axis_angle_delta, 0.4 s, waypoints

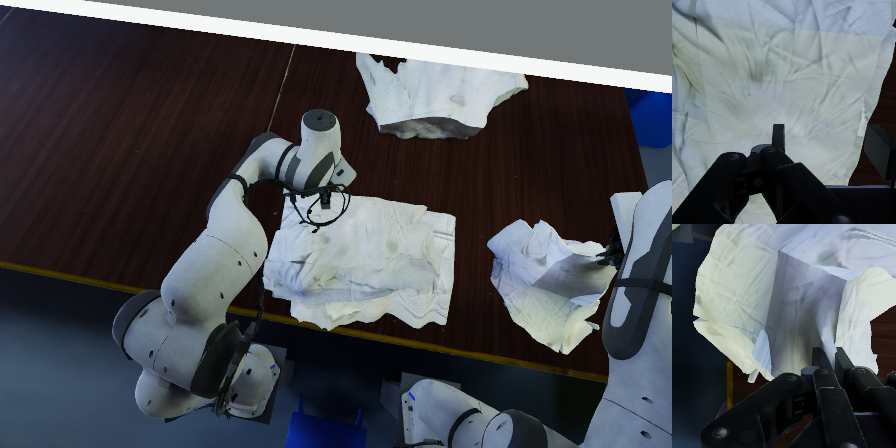R 376 -498 571, -1 2 -100, 100 8 -1, 9. L 521 141 362, 1 -1 -100, 98 20 1, 63. Camera 82 29 1218, 38 7 -92, 18 -98 0

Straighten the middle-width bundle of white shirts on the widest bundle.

right position: 0.4 -5.2 1.4; rotation: -0.54 -0.29 0.79 1.9; gripper: 0.0
left position: 9.8 -12.5 -2.9; rotation: 0.13 0.13 -0.98 6.9; gripper: 6.3
